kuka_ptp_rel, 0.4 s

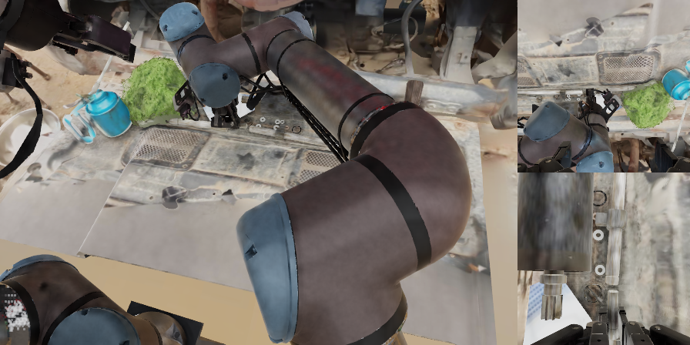R joints 131 -37 56 -105 -96 -51, 532 297 62, 2 -10 -99, -100 -5 -2, 13. L joints 72 -126 112 -102 -82 -14, 373 360 445, 47 -2 -88, 2 100 0, 87. Camera 76 2 787, 41 24 -88, 27 -95 -13

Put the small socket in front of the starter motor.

R: PTP_REL {A1 -0.02, A2 0.02, A3 -0.12, A4 0.13, A5 -0.01, A6 -0.02}
R: GRIP(28.4)
